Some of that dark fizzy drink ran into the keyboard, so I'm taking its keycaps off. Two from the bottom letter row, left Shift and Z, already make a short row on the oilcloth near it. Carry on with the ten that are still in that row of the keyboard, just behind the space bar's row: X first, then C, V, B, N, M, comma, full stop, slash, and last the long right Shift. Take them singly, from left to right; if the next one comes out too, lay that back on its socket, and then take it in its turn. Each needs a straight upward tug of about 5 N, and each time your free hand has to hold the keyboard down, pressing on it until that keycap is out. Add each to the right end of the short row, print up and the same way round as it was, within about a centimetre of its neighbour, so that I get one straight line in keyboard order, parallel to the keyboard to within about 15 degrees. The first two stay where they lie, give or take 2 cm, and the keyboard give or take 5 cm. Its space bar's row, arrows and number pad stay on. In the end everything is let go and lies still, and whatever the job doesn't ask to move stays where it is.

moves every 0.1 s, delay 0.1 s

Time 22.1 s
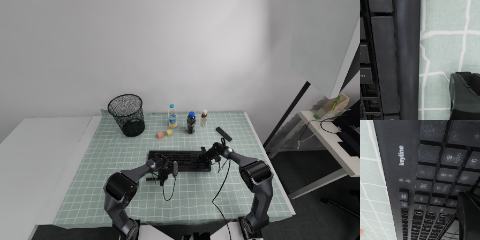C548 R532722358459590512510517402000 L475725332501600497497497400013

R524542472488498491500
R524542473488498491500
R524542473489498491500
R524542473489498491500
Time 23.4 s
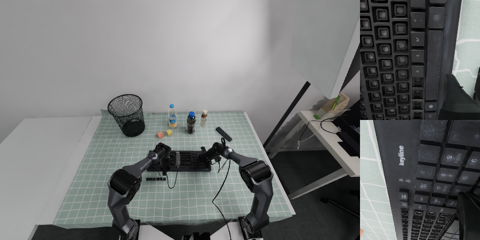C548 R532722358459590512510517402000 L479716345502600499496499400025

R524542473488498491500 L500507532
R524542472488498491500 L498511518
R524542473489498491500 L497512508
R524542473489498491500 L497509502
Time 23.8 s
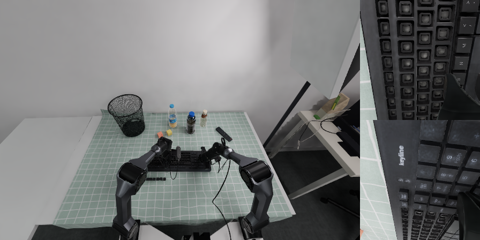C548 R532722358459590512510517402000 L479719355501600498496498400025

R524542473488498491500 L498506502
R524542472488498491500 L498504501
R524542472488498491500 L497502500
R524542473489498491500 L497501500
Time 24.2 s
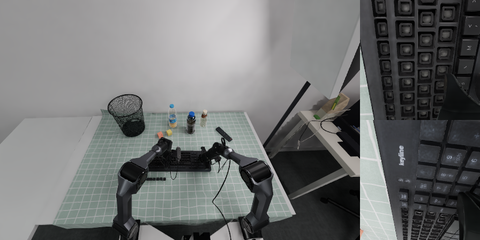C548 R532722358459590512510517402000 L479721355501600497496497400025

R524542473489498491500 L497500500
R524542473488498491500 L497500500
R524542472488498491500 L497500500
R524542472488498491500 L498500500
R524542473489498491500
R524542473489498491500
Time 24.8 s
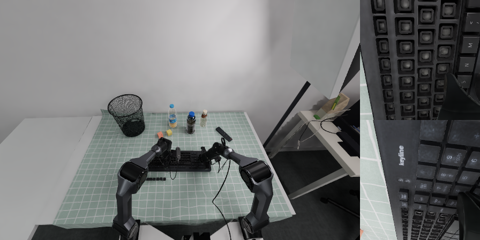C548 R532722358459590512510517402000 L479722355501600497496497400025

R524542473488498491500
R524542472488498491500
R524542472488498491500 L500500500500499500476
R524542473489498491500 L500500500500499500476
R524542473489498491500 L500500500500499500488
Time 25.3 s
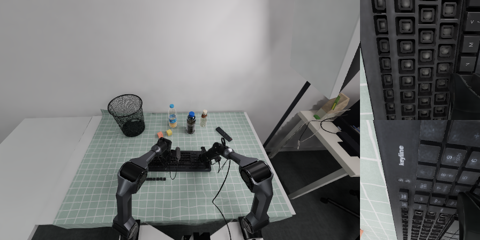C548 R532722358459590512510517402000 L479722355501600497496497400013

R524542473488498491500 L500500500500500500488
R524543472488498491500 L500500500500500500488
R524542472488498491500 L500496500
R524542473489498491500 L500493500
R524542472488498491500 L501486497
R524543472488498491500 L501479494
R524542472488498491500 L503479475
R524542473489498491500 L504480456
R524542473488498491500 L506493443
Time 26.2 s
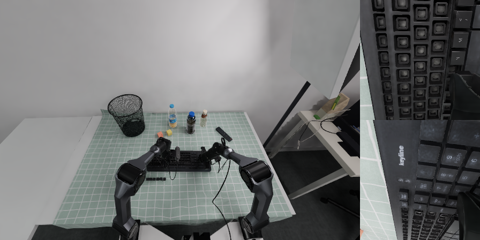C548 R532722358459590512510517402000 L478716349502600498497498400013

R524542473488498491500 L507504441
R524542472488498491500 L507514459
R524542473489498491500 L506520475
R524542473489498491500 L505519490
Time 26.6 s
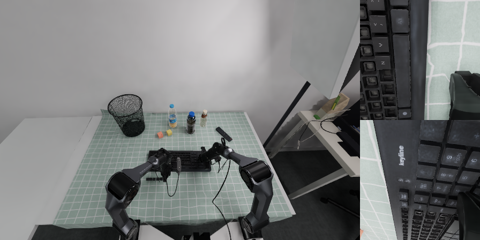C548 R532722358459590512510517402000 L480720333500600495497495400013

R524542473488498491500 L504516497
R524542472488498491500 L504511500
R524542472488498491500 L503510500
R524542473489498491500 L502506500
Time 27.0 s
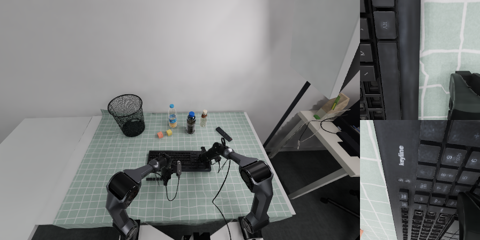C548 R532722358459590512510517402000 L480724332501600497497497400013

R524542473489498491500 L502504500
R524542473488498491500 L502502500
R524542472488498491500 L502502500
R524542472488498491500 L502501499
R524542473489498491500 L502501499
R524542473489498491500 L502501500
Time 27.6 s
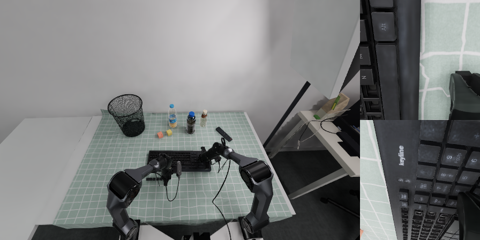C548 R532722358459590512510517402000 L480725332501600497497497400013

R524542473488498491500
R524542472488498491500
R524542472488498491500
R524542473489498491500
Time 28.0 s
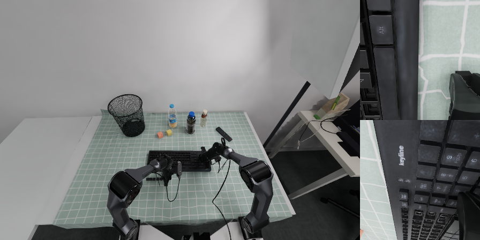C548 R532722358459590512510517402000 L481725332501600497497497400013

R524542473489498491500 L500496501500501500514
R524542473488498491500 L500492501500501500513
R524543472488498491500 L500481505500501500510
R524542472488498491500 L501470511
R524542473489498491500 L502469525
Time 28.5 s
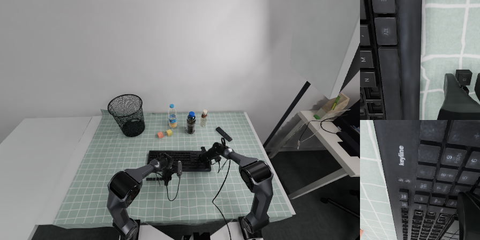C548 R532722358459590512510517402000 L481723333502600497497497400025

R524542472488498491500 L503474537
R524542472488498491500 L502484545499500501500
R524542472488498491500 L501492547
R524542473489498491500 L500502539
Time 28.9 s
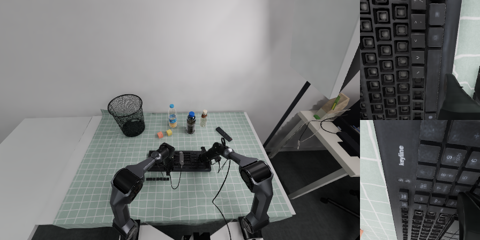C548 R532722358459590512510517402000 L484716347502600499497499400025

R524542473489498491500 L499508532499500501500
R524542473488498491500 L497511518
R524542472488498491500 L496512509
R524542472488498492500 L496509504
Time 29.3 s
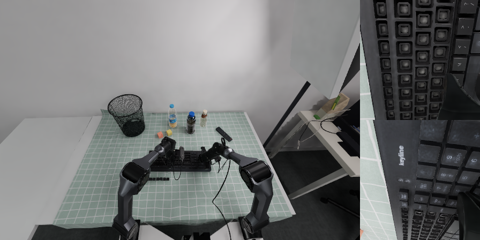C548 R532722358459590512510517402000 L484720354501600497497497400025

R524542473489498491500 L497506503
R524542473489498491500 L496504502
R524542473488498491500 L496502501
R524543472488498491500 L496501501
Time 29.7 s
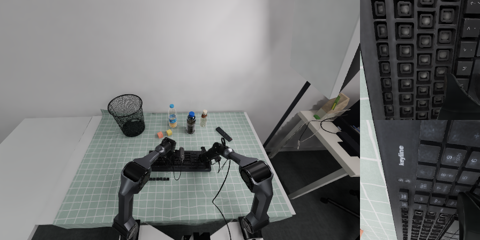C548 R532722358459590512510517402000 L485721355501600497497497400025

R524542472488498491500 L496501501
R524542473489498491500 L496501501
R524542472488498491500 L496500501
R524542472488498491500 L496500501
R524542472488498491500 L497500501
R524542473489498491500
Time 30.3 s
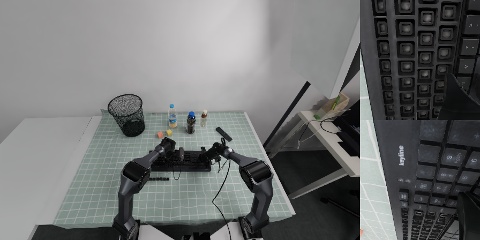C548 R532722358459590512510517402000 L484722355501600497497497400025

R524542473489498491500
R524542473488498491500
R524543472488498491500
R524542472488498491500 L500500499500500500476
R524542473489498491500 L500500499500500500476
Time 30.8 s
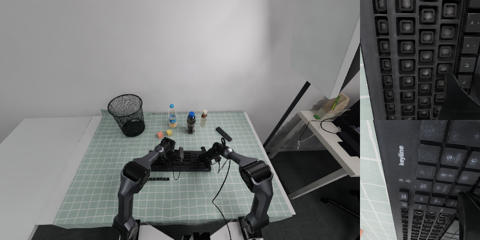C548 R532722358459590512510517402000 L484722355501600497497497400013

R524542472488498491500 L500500500500500500488
R524542472488498491500 L500500499500500500488
R524542472488498491500 L500500500500500500488
R524542473489498491500 L500496500
R524542473489498491500 L500493500
R524542473488498491500 L501486496
R524542472488498491500 L502480494
R524542472488498491500 L504480475
R524542473489498491500 L505480456
R524543473489498491500 L508490443
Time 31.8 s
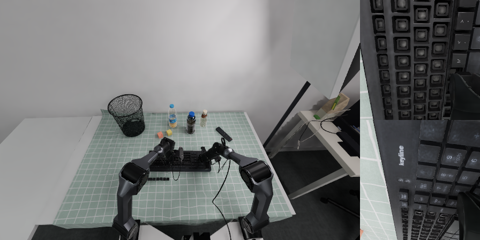C548 R532722358459590512510517402000 L484717349501600497497498400013

R524542473488498491500 L509502442
R524542472488498491500 L509512459
R524543472488498491500 L508518475
R524542473489498491500 L506518490
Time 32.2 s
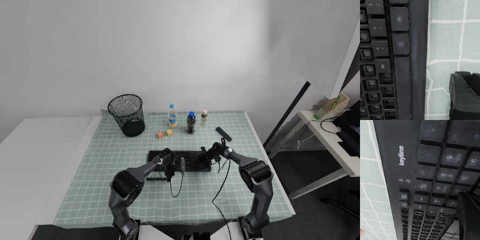C548 R532722358459590512510517402000 L485720333500600495496495400013

R524542473488498491500 L505515497
R524543472488498491500 L505510501
R524542472488498491500 L504508501
R524542473489498491500 L504505500
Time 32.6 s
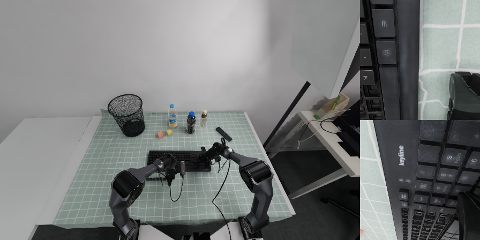C548 R532722358459590512510517402000 L486724332501600497497497400013

R524542473488498491500 L503503500
R524542473488498491500 L503502500
R524542472488498491500 L503501500
R524542473489498491500 L503501500
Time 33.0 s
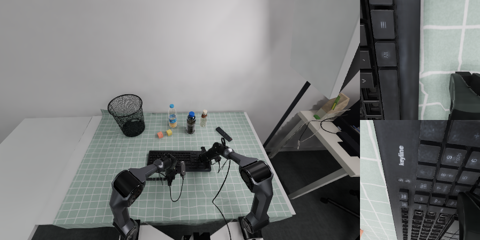C548 R532722358459590512510517402000 L486725332501600497497497400013

R524542473489498491500 L503501500
R524542473488498491500 L503501500
R524542472488498491500 L502500500
R524542472488498491500
R524542473489498491500
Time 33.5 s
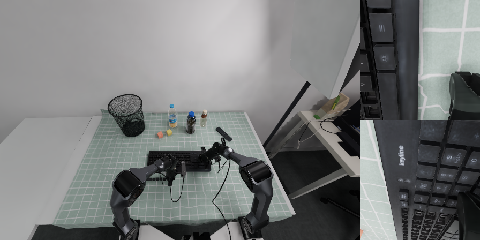C548 R532722358459590512510517402000 L486725332501600497497497400013

R524542473489498491500
R524542473488498491500 L501495501500501500514
R524542472488498491500 L501492501500501500513
R524542472488498491500 L501481506500501500510
R524542473489498491500 L501471511
